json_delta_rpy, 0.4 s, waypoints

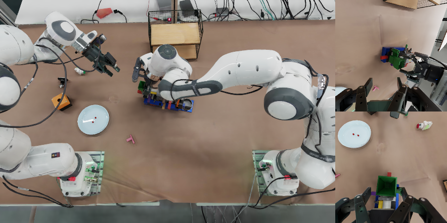R 408 168 156, 9 37 -93, 98 -17 3, 74. L 457 323 222, -38 -61 -69, 1 -75 66, 60. Camera -57 34 1055, 33 2 -94, -1 -100 -2

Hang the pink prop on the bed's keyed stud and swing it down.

{"right": {"position": {"x": -29.0, "y": -51.1, "z": 90.0}, "rotation": {"roll": -5.0, "pitch": 6.9, "yaw": 21.1}}, "left": {"position": {"x": 0.1, "y": -0.2, "z": -0.1}}}
